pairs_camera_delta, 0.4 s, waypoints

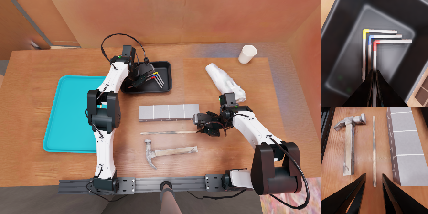R 176 97 858, -59 29 75, 2 -92 38, 34. L -94 -139 986, 35 17 92, 50 80 -33, 7. Camera 913, -1 -35 -94

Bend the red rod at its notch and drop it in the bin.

R: position x=-12 y=+3 z=+2 rotation rx=+0.3 ry=-5.2 rz=-1.2 grip=+1 | L: position x=+2 y=+2 z=+12 rotation rx=-0.1 ry=-0.1 rz=+0.9 grip=-7
